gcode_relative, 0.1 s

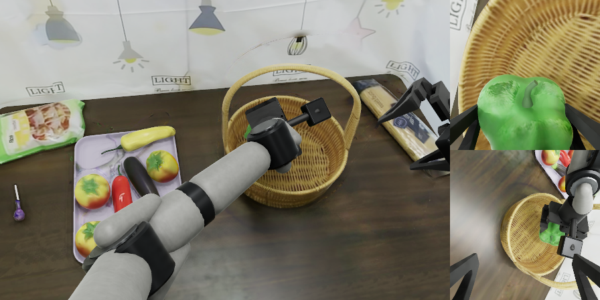R 336 -305 261, 23 64 -73, 71 40 58, 89. L 527 -185 90, 51 -33 -79, -86 -16 -48, 74. Camera 24 85 842, 54 -17 -82, -31 -95 0

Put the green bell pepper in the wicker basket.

T2 G91 G1 X4.4 Y-1.3 Z-7.7 A0.2 B-0.1 C0.0 S55.0
